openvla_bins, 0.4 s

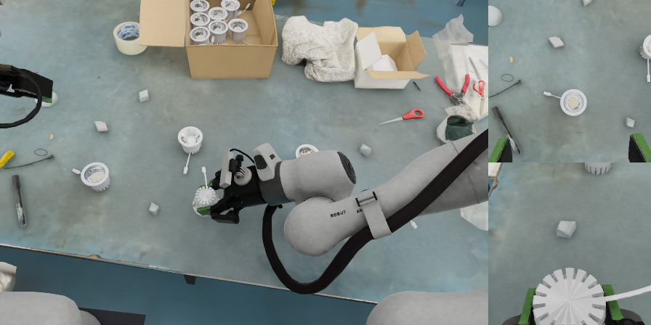R -94 88 830, -86 23 45, 4 -86 51, 49. L -359 -111 566, -2 4 100, 100 9 2, 85. Camera 848, 7 -49 -87

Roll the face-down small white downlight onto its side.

135 124 131 91 172 134 25 128 128 128 128 128 128 255
